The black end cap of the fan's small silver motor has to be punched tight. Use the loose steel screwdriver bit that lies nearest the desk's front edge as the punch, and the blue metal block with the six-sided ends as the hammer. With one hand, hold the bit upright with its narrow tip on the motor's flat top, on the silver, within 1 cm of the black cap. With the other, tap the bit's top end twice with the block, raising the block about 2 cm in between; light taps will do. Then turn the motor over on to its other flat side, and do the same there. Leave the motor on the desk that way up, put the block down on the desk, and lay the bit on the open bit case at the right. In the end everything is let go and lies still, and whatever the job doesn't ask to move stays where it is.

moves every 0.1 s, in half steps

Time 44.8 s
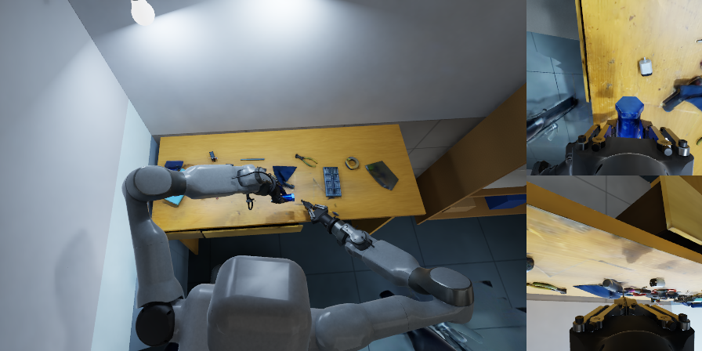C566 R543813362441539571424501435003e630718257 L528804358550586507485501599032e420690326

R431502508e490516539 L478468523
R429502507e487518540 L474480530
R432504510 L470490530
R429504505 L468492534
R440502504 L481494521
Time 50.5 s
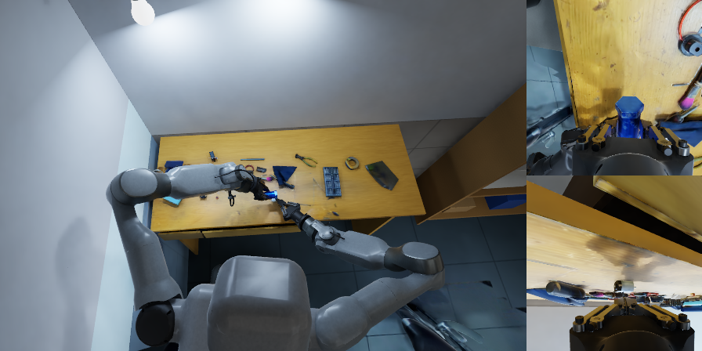C566 R514819366439538570425501434003e621727278 L511809364550586508485500599032e410692323

L504480501e506478495
L497516497
L498528499
L498534499
L497532501
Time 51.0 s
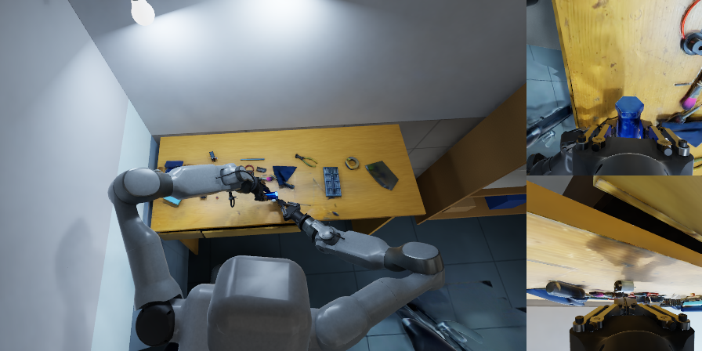C566 R514819366439538570425501434003e621727278 L511812363550586507485500599032e411691324

L497520503
L499508504
L497474503
L497446501
L501452504e500460487
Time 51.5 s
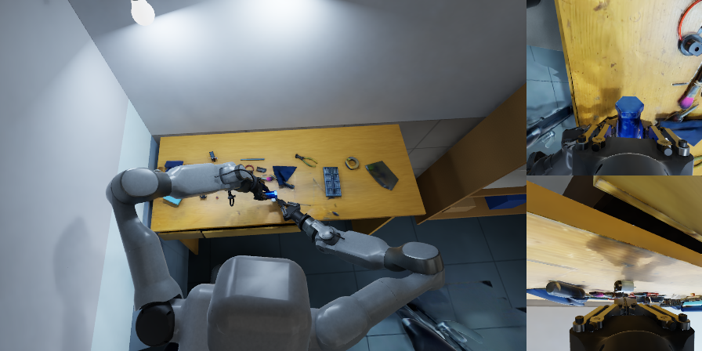C566 R514819366439538570425501434003e621727278 L511808364550586508485500599032e411690323

L505480504e508478496
L497502497
hold
hold
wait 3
R502498501 L500494500
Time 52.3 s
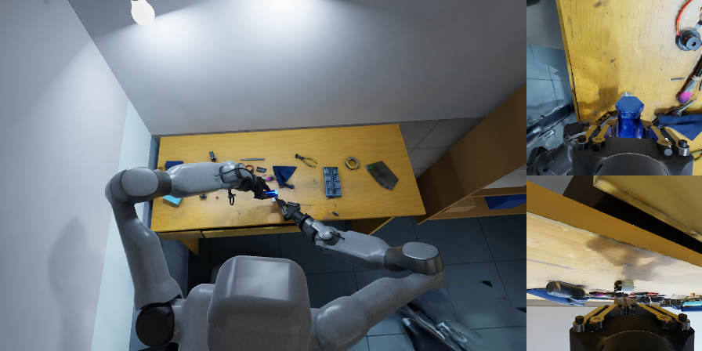C566 R515819366439538570425501434003e621727278 L511807364550586507485500599032e411687322

R502492501 L500486500
R500482500 L502482501
R498470499 L502480501
R521460500495494488498 L503486499
R548458500491486476498 L502494501
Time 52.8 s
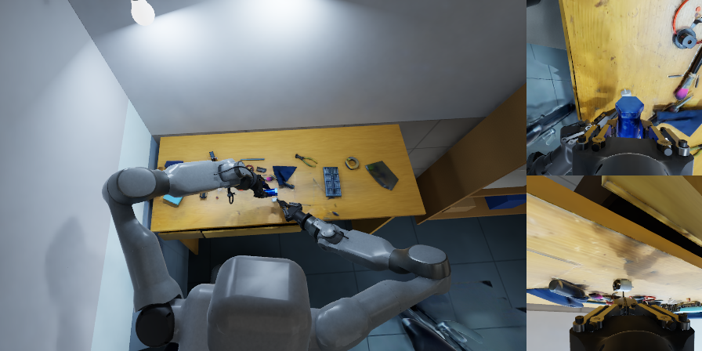C566 R518817364440547565428503431003e624723274 L511804364549587508485500599032e412685322

R566444510494486471498 L530504491
R570444511495486469498 L557510480
R561450513492484470498 L573514473
R560454517492486470498 L571516474
R556460522494486471498 L568522477
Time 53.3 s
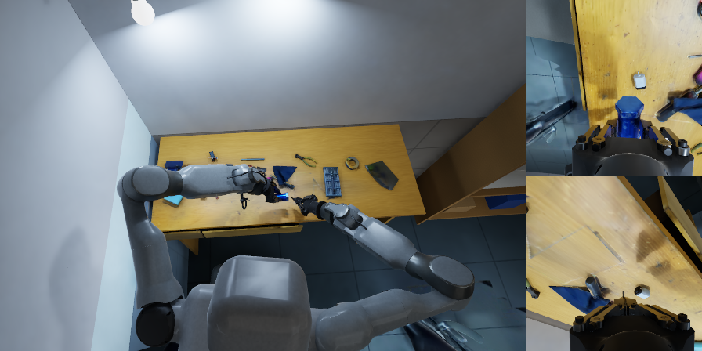C566 R535811363449570550440513421003e628712265 L524806359549587508485500599032e419688325

R552464522494484471498 L565526479
R549472526493482469498 L549540484
R544476526493482469498 L535548488
R542482528493482469498 L516558495
R540488525491482468498 L506562500e507556513
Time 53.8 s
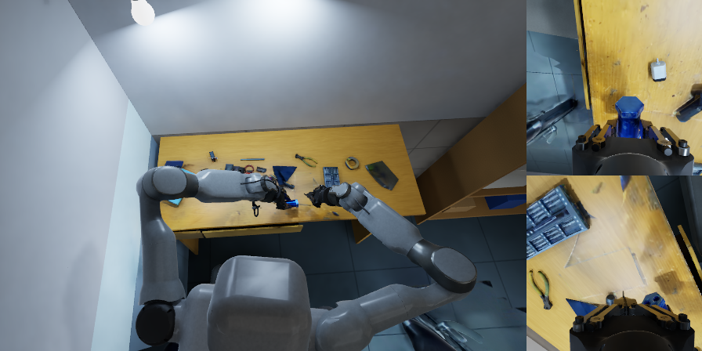C566 R550809366465586536457519412003e625704271 L533817356550586507485500599032e428696329

R538490526491480468498 L499552504e495552509
R537492528492480466498 L502534501
R540494527490482465498e449434568 L505514504
R538494526489482467498e441432569 L503508503
R542494528490480465498 L504504501e483526501
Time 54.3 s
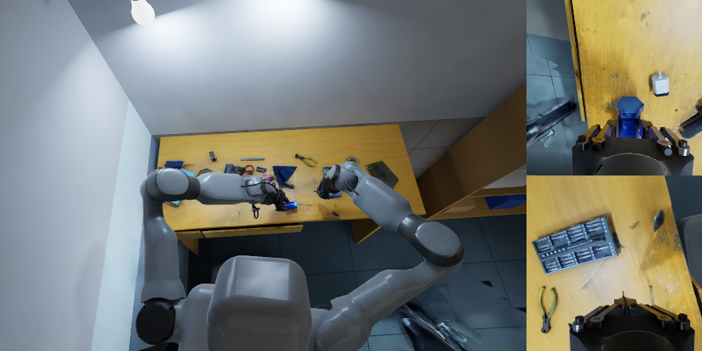C566 R563809370487597522476518405003e614693285 L533823356549587507485500599032e427703330

R540494527490480465498 L503504499e479530500
R538496525490480465498 L504500499
R538498525490480465498 L504498501
R538502525489480467498e416458562
R538504525489480467498e412464560 Le485520500
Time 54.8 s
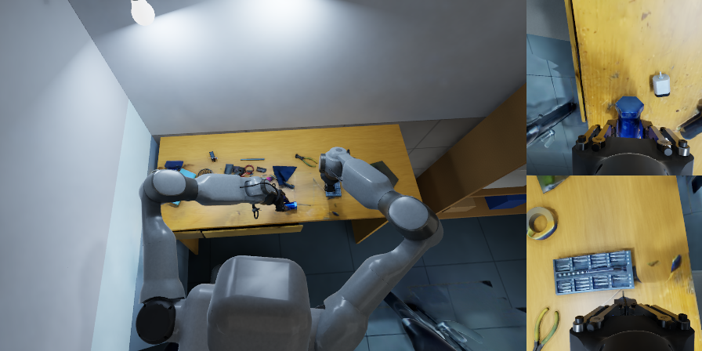C566 R575810374513599511495512401003e599684299 L533824356549587507485500599032e425706330

R540510525488480465498 Le484524499
R532516525489480467498
R516516516492486479498
R505518510494492486498
R503520511495494488498
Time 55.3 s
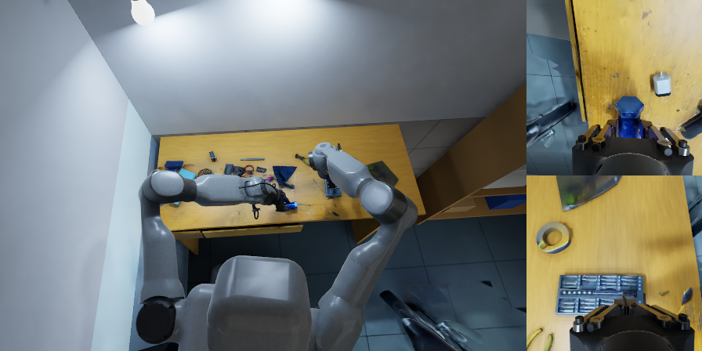C566 R583813378531595507507505400003e585684309 L533824356550586507485500599032e423709330

R501524509497492491498 Le486520498
R500520508498492493498 Le486520498
R500516508497494495498
R496508507e475502513
R496508505e478500510
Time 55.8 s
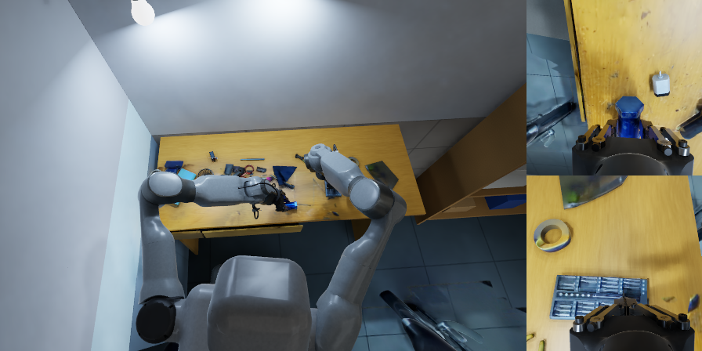C566 R585819379536593505510501401003e580687313 L533824356550586507485500599032e422711330

R496508507499496496498
R496512507
R492512504
R495506503
R494500505
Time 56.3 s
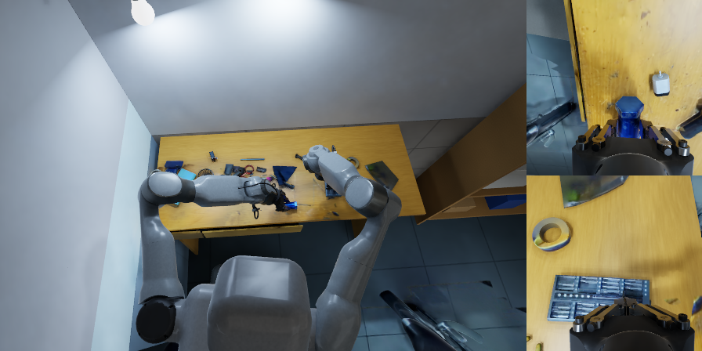C566 R585821379538592505511501401003e578688314 L533824356550586508485500599032e422711330

R492498504
R492498504
R492498504
R494498505
R495498503
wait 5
R500500500500500500514 L500500500500500500518
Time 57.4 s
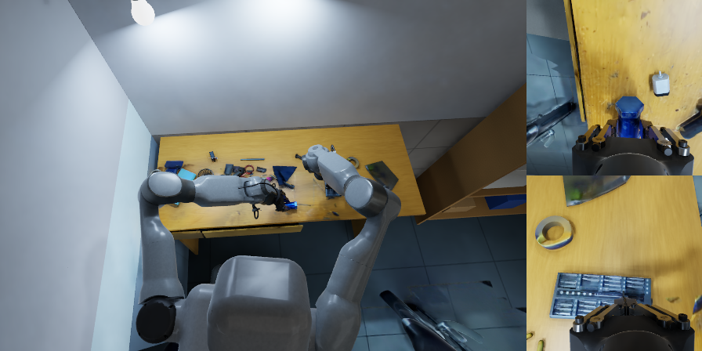C566 R584821380538592505512501401003e577688314 L533824356550586508485500599032e422711329

R500500500500500500510 L500500500500500500518
R500500500500500500507 L500500500500500500516
L500502500500500500505
hold
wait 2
R500488500 L496486499
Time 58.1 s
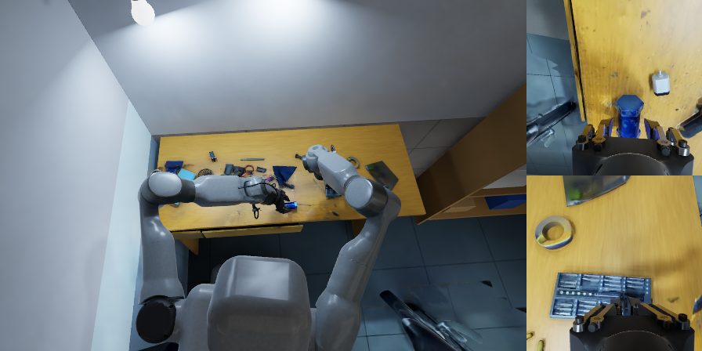C566 R584820380538592505512501401012e577687314 L533823356550586507485500599048e421711329

R500476500 L492472500
R502452501500500500533 L486444498
R503436499500500500533 L484426497
R504426499500500500529 L484418497
R507424498500502500512 L485420495e484422483
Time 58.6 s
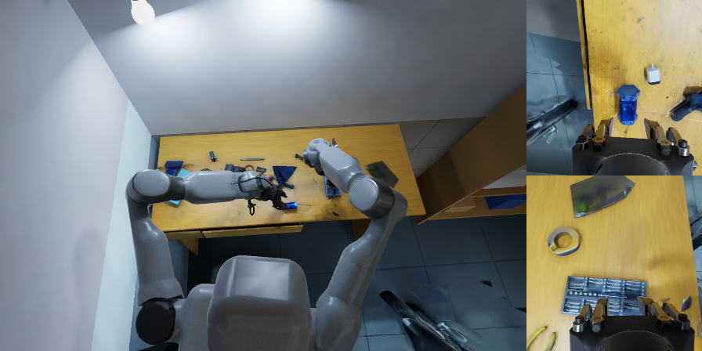C566 R583807380538592506513501401046e578680311 L529809356550586507484501599048e416703327

R506452500501502498505 L493450496e497440489
R506482500 L494482500
R504502495 L495504494
R504502495 L499502496
R504502495
R504502495
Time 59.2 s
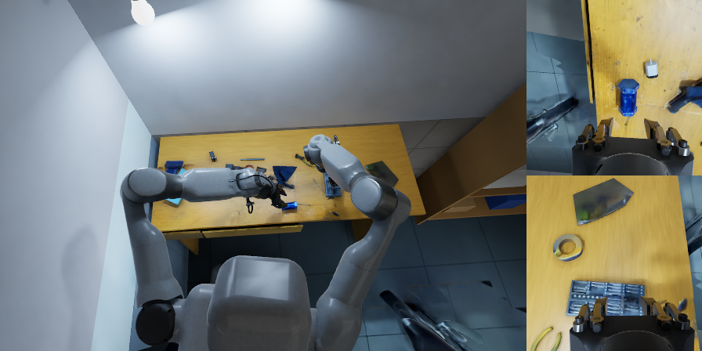C566 R584803380538592506512501401049e578677309 L528805355550586508485500599048e415696326

R503500497
hold
hold
hold
hold
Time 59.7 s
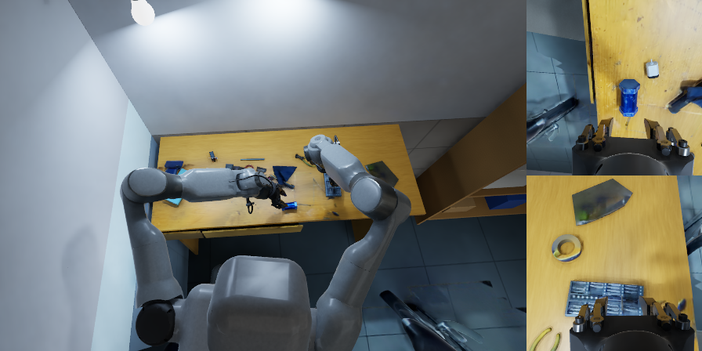C566 R584803380538592506512501401048e578677309 L528805355550586507485500599048e415696326

hold
hold
hold
hold
hold
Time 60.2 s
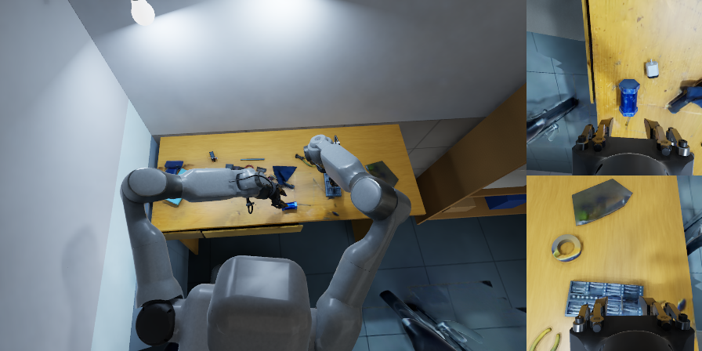C566 R584803380539592505512501401049e578677309 L528805355550586508485500599048e415696326

hold
hold
hold
hold
hold
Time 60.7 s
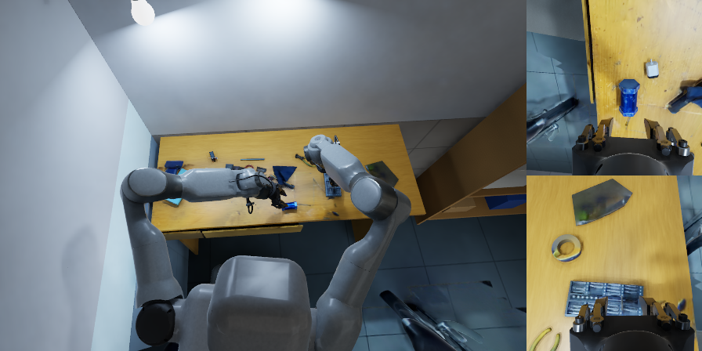C566 R584803380539592505512501401049e578677309 L528805355550586508485500599048e415696326

done
